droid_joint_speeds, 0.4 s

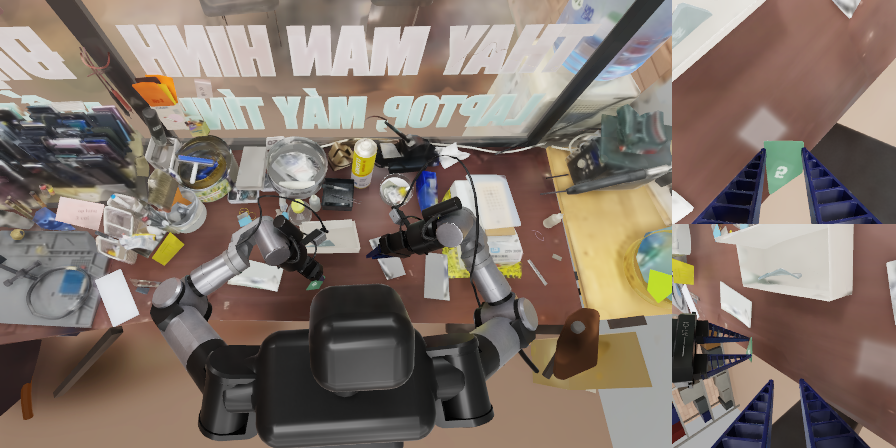R joints -25 -47 10 -110 -91 87 -55, 307 -111 170, 1 70 -71, -1 -71 -70, 25. L joints -46 47 -43 -112 80 83 68, 269 52 111, -16 -42 -89, -60 -67 43, 34. Camera 58 11 1262, 31 -2 -95, -6 -100 0

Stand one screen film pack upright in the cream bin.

[-0.18, 0.28, 0.35, -0.31, 0.38, -0.13, 0.54, 0.77, 0.39, 0.13, 0.40, -0.02, 0.26, -0.36, -0.56, 1.00]
